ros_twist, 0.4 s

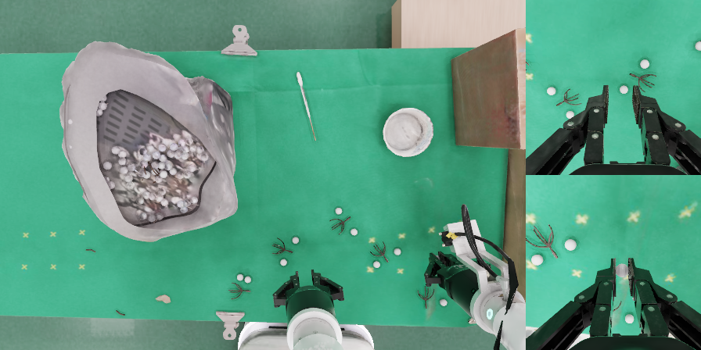R 383 -180 62, 1 0 -100, 20 -98 0, 13. L 354 86 120, -1 1 -100, -14 99 1, 25. Camera 625 126 889, -10 6 -99, 2 -100 -6

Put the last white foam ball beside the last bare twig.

right_twist: {linear: {x: -0.151, y: -0.001, z: -0.072}, angular: {x: -0.01, y: 0.21, z: 0.07}}
right_gripper: {position: 0.000}
left_twist: {linear: {x: 0.000, y: 0.000, z: 0.000}, angular: {x: 0.00, y: 0.00, z: 0.00}}
left_gripper: {position: 0.026}
